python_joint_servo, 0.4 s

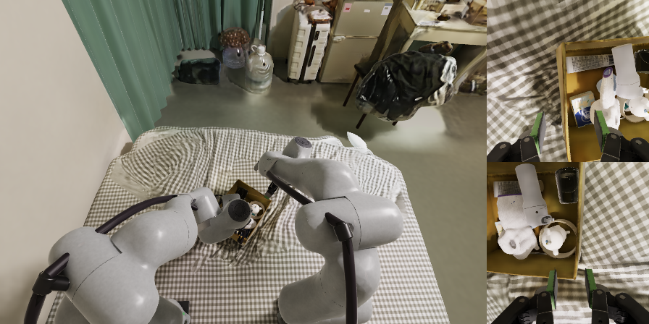R joints -1 7 6 -137 23 138 -71, 472 -164 135, -9 28 -95, 85 -48 -22, 37. L joints -26 -9 -15 -159 27 154 -118, 326 17 138, 24 13 -96, 79 -60 12, 62. Camera -90 -16 1215, 56 -3 -83, -3 -100 1
right.servo_j([-0.011, 0.116, 0.107, -2.393, 0.408, 2.402, -1.240])
right.gripper.move(0.037)
left.servo_j([-0.445, -0.154, -0.269, -2.768, 0.479, 2.682, -2.064])
left.gripper.move(0.062)

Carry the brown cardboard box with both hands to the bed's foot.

right.servo_j([0.017, 0.191, 0.132, -2.299, 0.425, 2.400, -1.187])
left.servo_j([-0.462, -0.175, -0.276, -2.779, 0.425, 2.690, -2.071])
